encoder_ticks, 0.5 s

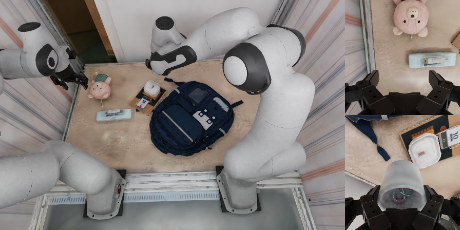R joints 7 20 26 -116 -18 153 145, 572 54 192, 29 18 -94, -56 83 -1, 71. L joints -28 -25 45 -146 21 126 -44, 400 433 235, 0 0 -100, 0 -100 0, 85. Camera -163 -24 951, 48 1 -88, -3 -100 -2
2125,2280,2341,726,1846,3794,3700,71,1728,1762,2556,387,2292,3478,1549,85

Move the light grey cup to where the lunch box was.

2229,2407,2314,902,1829,3738,3683,31,1728,1762,2556,387,2292,3478,1549,85
